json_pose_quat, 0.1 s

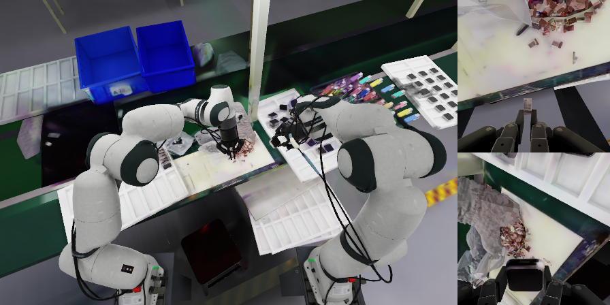R 547 -241 149, 15 61 -78, -62 -55 -55, 47. L 474 -19 144, -39 -12 -92, 9 -99 9, 13. Camera -104 3 1147, 52 0 -86, -4 -100 -2
{"right": {"position": [0.547, -0.241, 0.149], "rotation": [0.332, -0.880, 0.338, 0.043], "gripper": 0.047}, "left": {"position": [0.474, -0.019, 0.144], "rotation": [0.053, 0.978, 0.036, -0.199], "gripper": 0.013}}

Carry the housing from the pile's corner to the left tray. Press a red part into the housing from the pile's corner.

{"right": {"position": [0.535, -0.206, 0.157], "rotation": [0.367, -0.901, 0.229, 0.021], "gripper": 0.008}, "left": {"position": [0.471, 0.001, 0.161], "rotation": [0.050, 0.956, 0.158, -0.241], "gripper": 0.000}}
